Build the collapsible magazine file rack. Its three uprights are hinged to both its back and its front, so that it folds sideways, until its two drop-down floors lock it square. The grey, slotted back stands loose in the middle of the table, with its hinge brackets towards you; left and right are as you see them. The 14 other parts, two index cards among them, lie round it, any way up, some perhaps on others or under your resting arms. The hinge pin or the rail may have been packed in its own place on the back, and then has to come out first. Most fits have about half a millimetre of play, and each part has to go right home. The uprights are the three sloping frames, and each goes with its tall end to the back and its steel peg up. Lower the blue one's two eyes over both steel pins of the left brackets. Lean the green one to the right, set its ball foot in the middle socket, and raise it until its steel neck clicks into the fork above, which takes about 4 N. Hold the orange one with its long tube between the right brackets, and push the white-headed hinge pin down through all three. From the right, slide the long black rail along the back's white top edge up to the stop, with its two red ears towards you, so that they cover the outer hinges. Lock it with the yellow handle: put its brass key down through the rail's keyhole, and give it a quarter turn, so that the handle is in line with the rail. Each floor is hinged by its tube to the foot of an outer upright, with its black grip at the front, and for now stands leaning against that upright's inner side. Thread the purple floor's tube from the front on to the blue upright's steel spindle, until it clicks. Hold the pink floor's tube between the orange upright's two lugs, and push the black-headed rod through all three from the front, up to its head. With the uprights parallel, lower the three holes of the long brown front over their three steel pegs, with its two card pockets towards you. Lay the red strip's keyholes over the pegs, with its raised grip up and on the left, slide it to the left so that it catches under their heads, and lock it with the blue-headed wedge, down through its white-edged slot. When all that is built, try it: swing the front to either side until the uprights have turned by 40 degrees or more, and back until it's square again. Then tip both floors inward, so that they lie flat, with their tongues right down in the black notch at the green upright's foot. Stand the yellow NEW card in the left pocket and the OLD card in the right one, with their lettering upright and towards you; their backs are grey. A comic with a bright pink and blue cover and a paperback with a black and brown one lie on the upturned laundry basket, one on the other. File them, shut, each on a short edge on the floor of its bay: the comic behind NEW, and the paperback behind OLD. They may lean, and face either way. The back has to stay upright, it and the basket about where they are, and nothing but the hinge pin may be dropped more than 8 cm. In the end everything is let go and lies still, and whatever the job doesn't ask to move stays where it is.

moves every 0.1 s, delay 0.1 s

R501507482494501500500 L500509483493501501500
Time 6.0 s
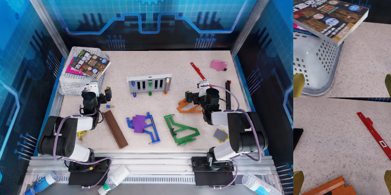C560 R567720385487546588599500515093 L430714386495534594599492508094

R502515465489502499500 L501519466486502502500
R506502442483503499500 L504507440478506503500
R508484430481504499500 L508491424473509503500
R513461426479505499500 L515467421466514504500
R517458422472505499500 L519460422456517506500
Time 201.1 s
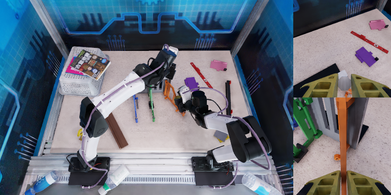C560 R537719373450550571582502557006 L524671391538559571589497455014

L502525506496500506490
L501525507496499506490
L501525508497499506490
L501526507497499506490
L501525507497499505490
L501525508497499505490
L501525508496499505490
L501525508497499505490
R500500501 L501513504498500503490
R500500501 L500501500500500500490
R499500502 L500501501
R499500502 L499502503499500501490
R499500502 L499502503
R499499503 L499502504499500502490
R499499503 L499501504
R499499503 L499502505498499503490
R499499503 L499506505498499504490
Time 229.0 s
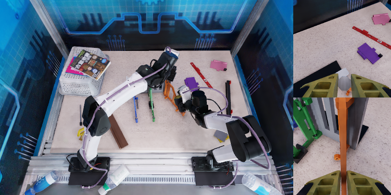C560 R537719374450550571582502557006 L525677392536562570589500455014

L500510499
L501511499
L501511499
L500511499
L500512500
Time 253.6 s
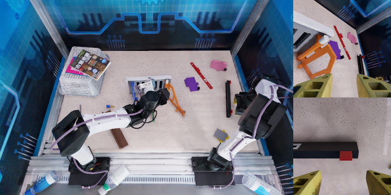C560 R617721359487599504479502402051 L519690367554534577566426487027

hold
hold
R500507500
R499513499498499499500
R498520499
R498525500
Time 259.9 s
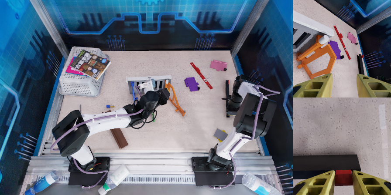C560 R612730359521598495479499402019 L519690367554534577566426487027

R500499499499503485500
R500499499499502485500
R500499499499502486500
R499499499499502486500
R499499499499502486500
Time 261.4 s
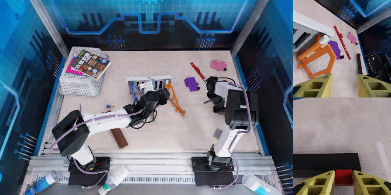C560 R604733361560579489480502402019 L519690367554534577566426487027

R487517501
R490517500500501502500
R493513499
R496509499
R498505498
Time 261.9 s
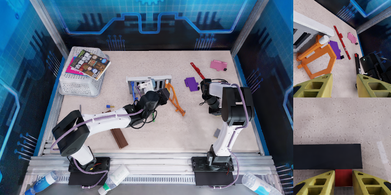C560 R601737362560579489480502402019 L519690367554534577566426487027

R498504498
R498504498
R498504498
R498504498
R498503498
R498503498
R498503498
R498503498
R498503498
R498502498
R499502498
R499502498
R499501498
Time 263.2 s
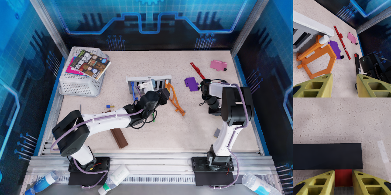C560 R601738362560579489480502402019 L519690367554534577566426487027

R499501498
R499501498
R499501498
R499501498
R499501498
R499501498
R499501498
R499501498
R499501498
R499501498499500501521
R500501498499500501521
R502498500499499499512
R505493503501499496500
R504493504501499496500
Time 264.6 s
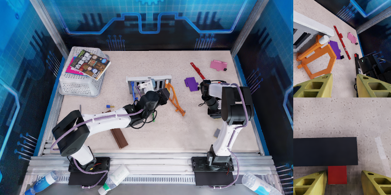C560 R600739360556582487479500402039 L519690367554534577566426487027

R505493503501499496500
R505493503501499496500
R505493503500499496500
R498483502500500496500
R491474501499501496500
R488463507499496495500
R488454517500491493500
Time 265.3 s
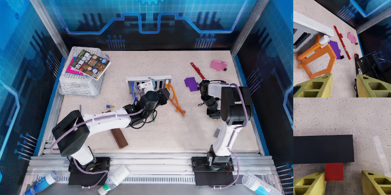C560 R596737360556582486479497402039 L519690367554534577566426487027

R496452533503478489500
R502450546506466486500
R511454554509455486540
R517458562514449488540
R521462560515447486522
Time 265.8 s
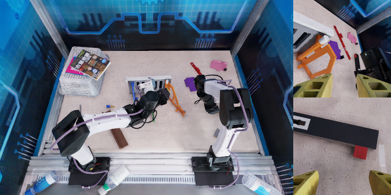C560 R592731369558581509515500401078 L519690367554534577566426487027

R523463562517447485500
R523463565519446484500
R521460567522444483500
R520458568526442481500
R518455568529441479500
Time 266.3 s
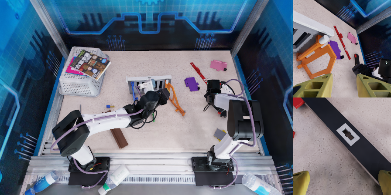C560 R600734379543578547570504429079 L519690367554534577566426487027

R520454565531446478500
R522457562532451477500
R521472554527462480500
R520482546522472483500
R515481543519483486500
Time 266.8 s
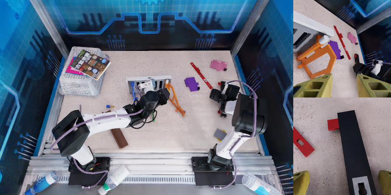C560 R608738389516565574596507473079 L519690367554534577566426487027

R515474545518491487500
R514472536515496489500
R513471527512499491500
R511471521511500492500
R511471520511500492500
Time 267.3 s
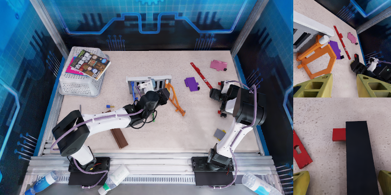C560 R609739396513560579598505480079 L519690367554534577566426487027

R511472520511500492500
R512471520511500492500
R511472520511500492500
R511471520511500492500
R511472520510500492500
R511472520510500492500
R511471520511500492500
R512471520511500492500
R512472520510500492500
R511471520511500492500
R511471520511500492500
R511472520510500492500
R512471520511500492500
R511471520511500492500
R511471520511500492500
R511472520510500492500
R512471520511500492500
R512471520511500492500
R511471520511500492500
R511471520510500492500
R511471520511500492500
R513474525512501492500
R516475530513502492500
R517479536513502492500
R517482536511502492500
R516484533510503493500
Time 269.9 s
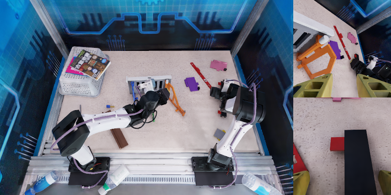C560 R611739401514556582598504481079 L519690367554534577566426487027

R514486529508503494500
R512486522507503495500
R510486517506503495500
R508487513505503495500
R508487512505503495500
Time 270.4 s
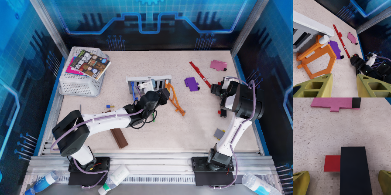C560 R613739405514554583598503481079 L519690367554534577566426487027

R508487512505503495500
R508487512505503495500
R508487512505503495500
R508486512505503495500
R507487511505502496500
R507487509505502496500
R507487508505502497500
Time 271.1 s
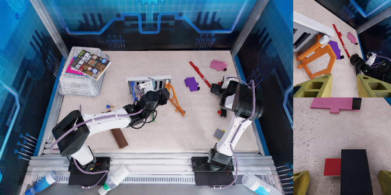C560 R613739406515553584598503481079 L519690367554534577566426487027

R507487508505502497500
R507487508505502497500
R507487508505502497500
R507487508505502497500
R506487507504502497500
R505487506504502497500
R504488506504501497500
R503488505504501498500
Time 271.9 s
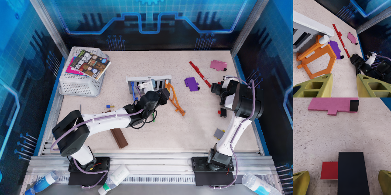C560 R614739407517553583598502479079 L519690367554534577566426487027

R502488505504500498500
R502488505504500498500
R502488505504500498500
R502488505504500498500
R502488505504500498500
R502489505504500498500
R502490505503500498500
R502488505504500498500
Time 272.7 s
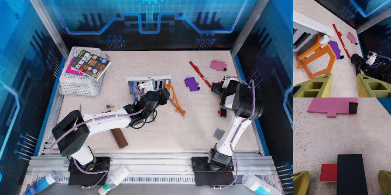C560 R614738408517551584598501479079 L519690367554534577566426487027

R502487505504500498500
R501489504503500498500
R501490504503500498500
R500494502501500499500
R500496501
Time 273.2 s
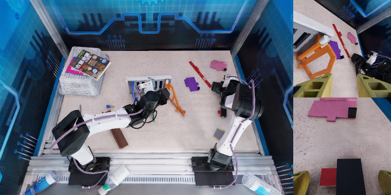C560 R614737408518549585598501479079 L519690367554534577566426487027

R500497500
R500497500
R500497500
R500497500
R500497500
R500497500
R500497500
R500498500
R500498500
R500498500
R499498500
hold
R500498500
hold
R500498500
hold
R500498500
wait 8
R500498499500500500460
R500498500500500500460
R500498500500500500473
R500499499500500500487
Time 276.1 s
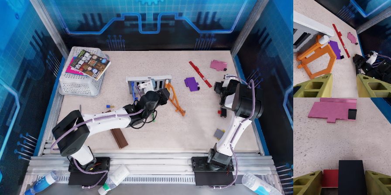C560 R614737408518549585598501479048 L519690367554534577566426487027

R500499499500500500487
R500499499500500500487
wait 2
R499490498498499501490
R498482497497499501490
R494471497496495501490
R489465499496491500490
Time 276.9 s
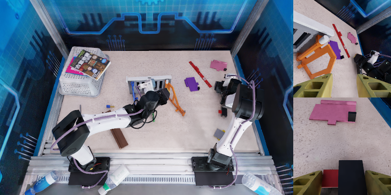C560 R614730408518549585598500479048 L519690367554534577566426487027

R471467497493477499490
R453469495491463498490
R437474490489451498490
R428478486487445498490
R424484481486442499490
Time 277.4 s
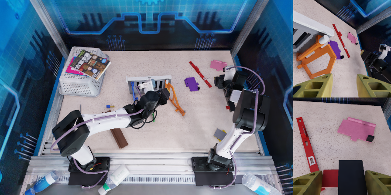C560 R603716408491554584599493515048 L519690367554534577566426487027

R421489475486441500490
R421489470487442501490
R423489466487443502490
R426490465487445503490
R430497463485447504490
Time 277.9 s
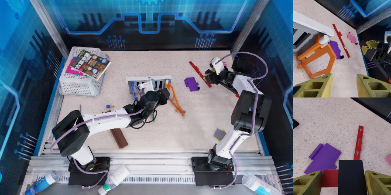C560 R578702407446563556563485576048 L519690367554534577566426487027

R432503459483449505490
R434502456482451505490
R436499459483455505490
R437496462483459506490
R443499467484469506490
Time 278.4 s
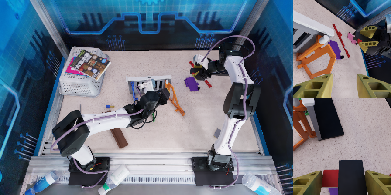C560 R557698405432570521515485598048 L519690367554534577566426487027

R449502471483478507490
R461507473483488507490
R470508478484494507490
R482509481485498507490
R489509484485500507490
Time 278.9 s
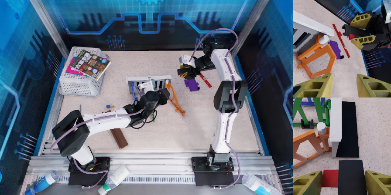C560 R543697401430571506495487599048 L519690367554534577566426487027

R493509485485501507490
R493509485485501507490
R493509485485501507490
R493509485485501507490
R493509485485501507490
R493509485485501507490
R494510486486501506490
R496509487488500504490
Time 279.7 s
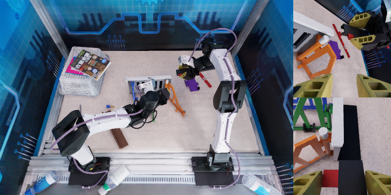C560 R542698400427568502496493600048 L519690367554534577566426487027

R498506490491500502490
R499502492494500502490
R499501493495500502490
R499501493495500502490
R499501494495500501490
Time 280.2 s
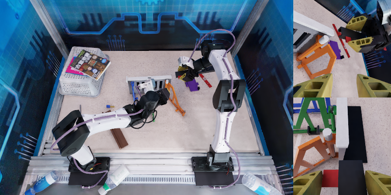C560 R542699400426567500496495600048 L519690367554534577566426487027

R500501494495500501490
R500501494495500501490
R499501494495500501490
R499501494496500501490
R500501494496500501490
R500501495496500501490
R499501495496500501490
R500501495496500501490
R500501495496500501490
R500501495496500501490
R497501494496500501490
R495501493495500501490
R493502493495500501490
R491502493495499501490
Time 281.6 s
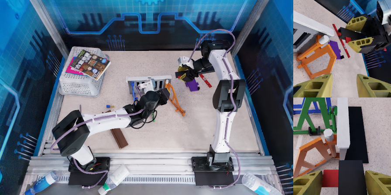C560 R541699399426567499497497600048 L519690367554534577566426487027

R490502493495499501490
R489501493496499501490
R492501494496499501490
R495502495496500501490
R498501496497500501490
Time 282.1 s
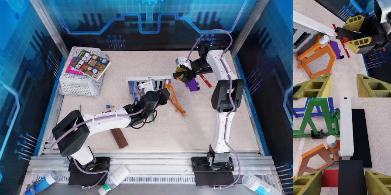C560 R538699398426567497496499600048 L519690367554534577566426487027

R499501497
R499502497
R499502497
R499502497
R499502497
R499502497
R499502497
R499502497
R499501497
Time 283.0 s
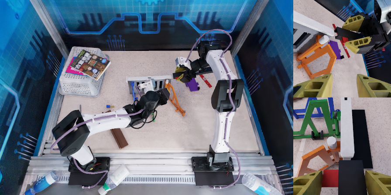C560 R538699398425566497496500600048 L519690367554534577566426487027

R500500498
hold
hold
hold
hold
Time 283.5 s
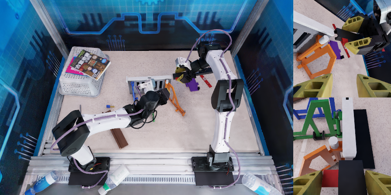C560 R538699397425566496496502600048 L519690367554534577566426487027

R498499500
R496499500
R495499499
R493499499
R493498500501499501490
R494497501
R494496502503499501490
R493496502503499502490
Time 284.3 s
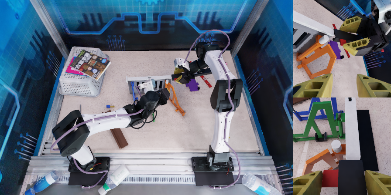C560 R536700396425566494495504600048 L519690367554534577566426487027

R491496502503499502490
R490495502503499502490
R490495502503499502490
R490495502503498502490
R490495502504498502490
R490495502504498502490
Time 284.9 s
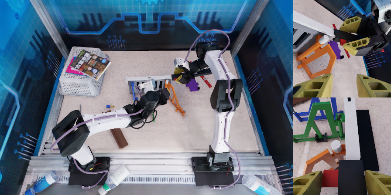C560 R536700396425566494497505600048 L519690367554534577566426487027

R490495502504498502490
R490496502504498502490
R490495502504498502490
R490496502504498502490
R490495502504498502490
R490495502504498502490
R490495502504498502490
R490496502504498502490
R490495502504498502490
R491496502504498502490
R491496502504498502490
R491496502504498502490
R491496502504498502490
R491496502504498502490
R500500500500500500490
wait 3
R500499501
R500499501502499500490
R500498502
R500498503503499500490
R501497503504499500490
R501496504505499499490
R501497504505499499490
R501497504505499499490
R501497504505499499490
R501497504505499499490
R501497504505499499490
R501497504505499499490
R501497503504499499490
R501497502504499500490
R501497501
R505497500
R507497500
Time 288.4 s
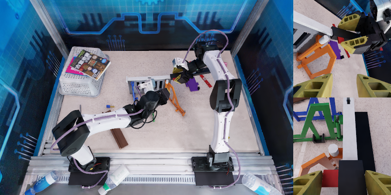C560 R535700397425566495494501600048 L519690367554534577566426487027

R507497500
R507496500
R507497500
R507496500
R507497500
R507497500
R507497500
R507497500
R507497500
R507497499
R505497499
R504497499
R504497499
R504497498
R501495498499501502490
R498494498500501505490
R496492498500501507490
R496492498500501508490
R498491498500500508490
R499492498500500509490
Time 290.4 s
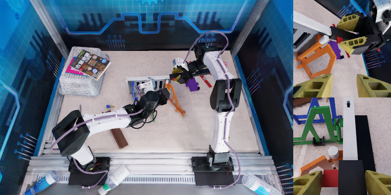C560 R534700397421562495494501600048 L519690367554534577566426487027

R499492498500500509490
R498492498500500511490
R498492498500500511490
R497492498499501511490
R496493498499501511490
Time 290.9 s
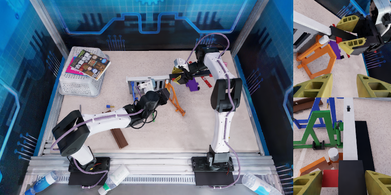C560 R534701397417555495494500600048 L519690367554534577566426487027

R494493498498501509490
R494494498498501507490
R494495498498501504490
R493496498498502503490
R494495498498502501490
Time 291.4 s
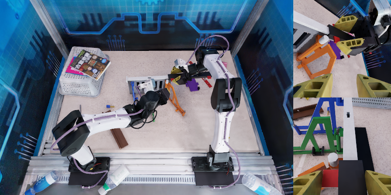C560 R532701397413549495494500600048 L519690367554534577566426487027

R492495498
R491495498
R492495498
R496495498
R499495498
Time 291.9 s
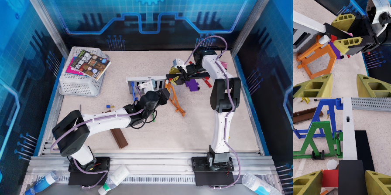C560 R530701397412548495494501600048 L519690367554534577566426487027

R499496498
R499496498
R499496498
R499496498
R499495498
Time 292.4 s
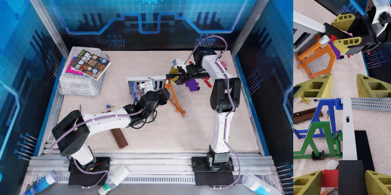C560 R529701397412548495495501600048 L519690367554534577566426487027

R499496498
R500496498
R500496498
R500496498
R500496498
R500496498
R500496498
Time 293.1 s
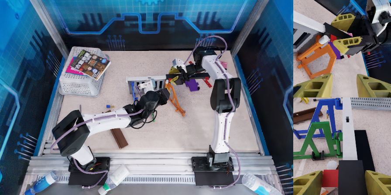C560 R529701397413549495495501600048 L519690367554534577566426487027

R500496499
R500496499
R500496498
R500496498
R500496499
R500496498
R500496499
R500496499
R500496498
R500496498
R492496500500501500509
R484497501
R478497501
R475497501
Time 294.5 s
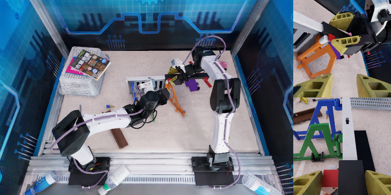C560 R526701396413549495496502600048 L519690367554534577566426487027

R476497501
R477497501
R477497501
R477497501
R477497501500502499500
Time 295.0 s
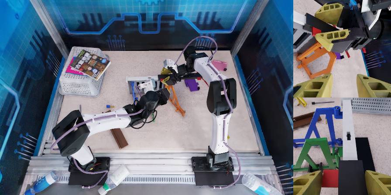C560 R516701396413549495495502600048 L519690367554534577566426487027

R477497502
R477497502
R477497501
R477497501
R477497501
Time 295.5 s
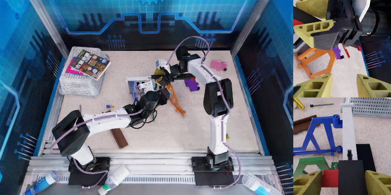C560 R507701395414550495496502600048 L519690367554534577566426487027

R476497501
R475497501
R474497502
R473497502
R472497502
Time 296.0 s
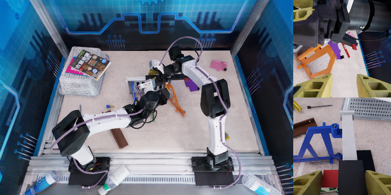C560 R500701395415552497497502600048 L519690367554534577566426487027

R470497502
R468497502500499503500
R465497502500499504500
R464497502500499504500
R464497502500498504500
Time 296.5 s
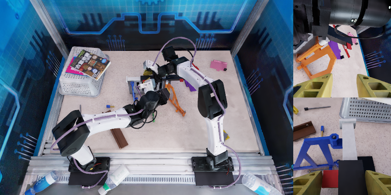C560 R492701394415553498499501600048 L519690367554534577566426487027

R464497502499498504500
R464498501499498504500
R466498500500497504500
R467498500500497504500
R467498499500497504500
